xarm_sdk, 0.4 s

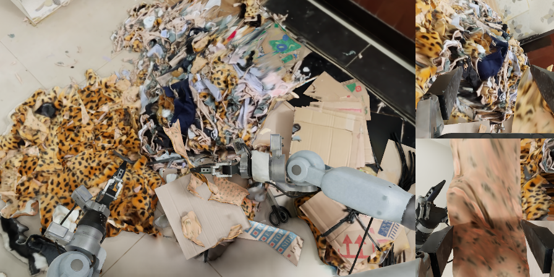R 416 51 231, 27 93 -26, 33 -35 -88, 70. L 450 258 253, 86 -41 -32, 6 -53 84, 72. Camera 119 82 1181, 37 -8 -93, -20 -98 0
right.set_servo_cartesian([416.3, 51.3, 230.8, -106.7, -23.4, -9.5])
right.set_gripper_position(586)
left.set_servo_cartesian([450.2, 258.4, 253.1, 110.6, -25.5, 55.5])
left.set_gripper_position(601)

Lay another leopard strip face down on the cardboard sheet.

right.set_servo_cartesian([395.4, 38.8, 218.4, -114.0, -31.9, -0.5])
right.set_gripper_position(456)
left.set_servo_cartesian([467.3, 298.0, 243.5, 118.0, -34.6, 51.1])
left.set_gripper_position(610)
